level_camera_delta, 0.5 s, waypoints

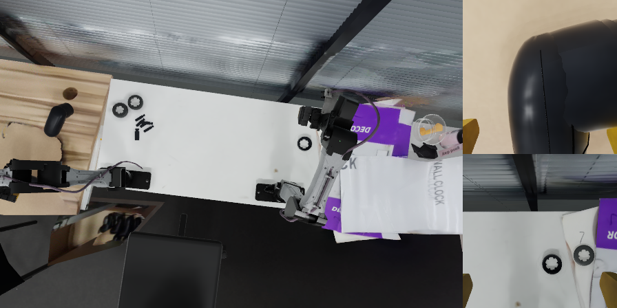R 373 1081 232, 6 88 47, 99 0 -11, 94. L -695 1350 16, -2 100 0, 29 1 96, 94. Camera 1390, 8 99 9, 100 -8 0

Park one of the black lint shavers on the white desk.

R500500500 L510512500500502496500
